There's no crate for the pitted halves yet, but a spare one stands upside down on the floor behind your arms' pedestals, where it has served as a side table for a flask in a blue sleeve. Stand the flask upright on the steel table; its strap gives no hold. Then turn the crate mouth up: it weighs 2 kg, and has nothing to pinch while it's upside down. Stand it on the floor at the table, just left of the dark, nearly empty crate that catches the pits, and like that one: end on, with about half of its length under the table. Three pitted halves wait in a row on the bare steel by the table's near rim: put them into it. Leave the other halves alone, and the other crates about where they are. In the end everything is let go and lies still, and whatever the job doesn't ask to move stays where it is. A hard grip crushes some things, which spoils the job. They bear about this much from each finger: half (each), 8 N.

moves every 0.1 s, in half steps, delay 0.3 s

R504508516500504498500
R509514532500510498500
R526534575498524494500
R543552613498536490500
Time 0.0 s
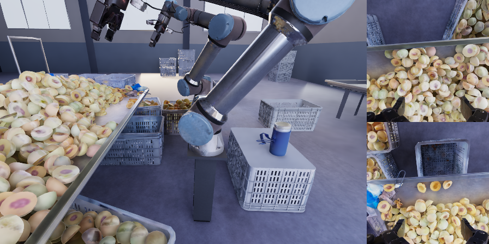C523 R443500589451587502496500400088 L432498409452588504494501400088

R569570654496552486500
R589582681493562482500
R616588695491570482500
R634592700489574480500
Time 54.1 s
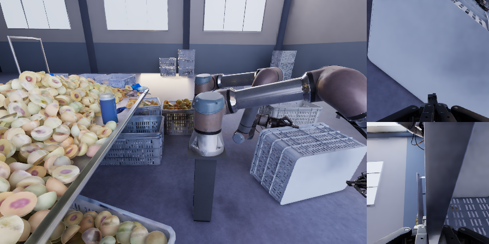C523 R682614502587507451497599510016 L702649418480560577567451556000

R448452620528504507490 L385382317480526495500
R444456628528506507490 L373382320478526495500
R440460632526506505490 L361386326478528495500
R438462636526506505490 L351390332476528497500
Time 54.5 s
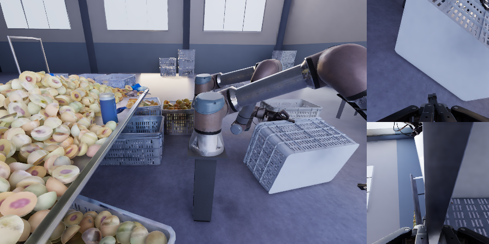C523 R677607513585517451494597523015 L691634395489567573571454553000

R438466636526506505490 L339394339476530497500
R438468636526506505490 L329398347476530499500
R438470634526506505490 L320404355476532499500
R438472632526506505490 L312408364474532501500
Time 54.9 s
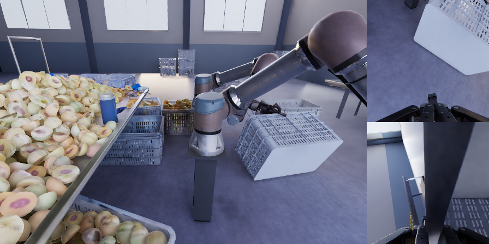C523 R671603527584524451493594533015 L677622377498573568575456549000

R436474626526506505490 L302414372474534501500
R438476620528506505490 L294418380472536503500
R441480592534506505490 L287424390472538505500
R444484566540506507490 L281428398472540505500
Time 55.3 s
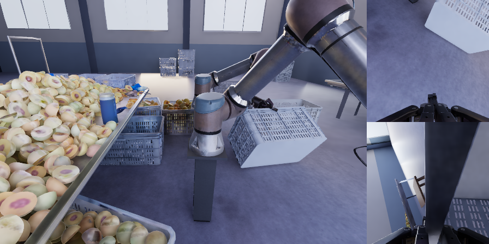C523 R663599543582531452491590544016 L656611359506580560581461543000

R464498495544506507490 L275434409472542507500
R484510434548504509490 L271438417472544509500
R503524384548504507490 L268444427472546511500
R516534351548502507490 L264448435472548513500
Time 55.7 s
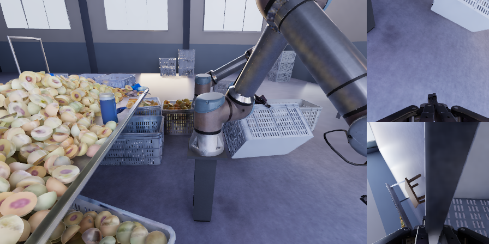C523 R655597555579541455490581558016 L628600343514587548589467533000

R521538335546502505490 L260452443472550515500
R525542325546500505490 L258454451472552517500
R527544321544500505490 L255456461473554519500
R527546319544500505490 L255458467475556521500
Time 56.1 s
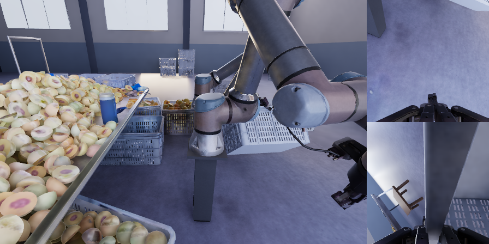C523 R656601541577553463488568573016 L600593334518592534595474518000

R527552321544500505490 L253458477475558523500
R527558323544500505490 L251458485477560523500
R527568327546500505490 L252456495479562525500
R527576329546500505490 L252454503481562525500
